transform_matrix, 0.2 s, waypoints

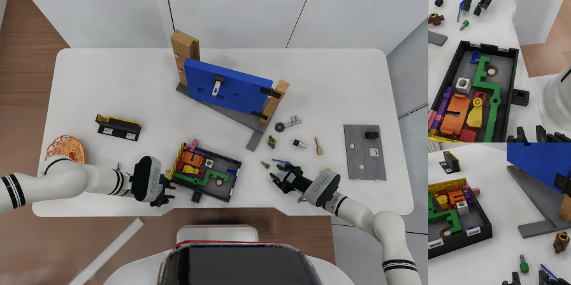R 267 -191 35, 51 57 -64, 75 -67 0, 29. L 208 139 78, -5 -49 -87, -100 10 0, 19. Camera 147 19 872, 25 -1 -97, -2 -100 1
right matrix: 0.429 0.746 0.510 0.267 0.480 -0.666 0.571 -0.191 0.765 0.000 -0.644 0.035; gripper: 0.029
left matrix: -0.083 -0.995 -0.050 0.208 -0.864 0.097 -0.493 0.139 0.496 0.003 -0.868 0.078; gripper: 0.019

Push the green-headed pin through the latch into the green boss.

right matrix: 0.420 0.751 0.509 0.282 0.476 -0.660 0.581 -0.177 0.773 -0.002 -0.635 0.025; gripper: 0.030
left matrix: -0.088 -0.995 -0.043 0.208 -0.863 0.098 -0.496 0.140 0.498 -0.006 -0.867 0.078; gripper: 0.018
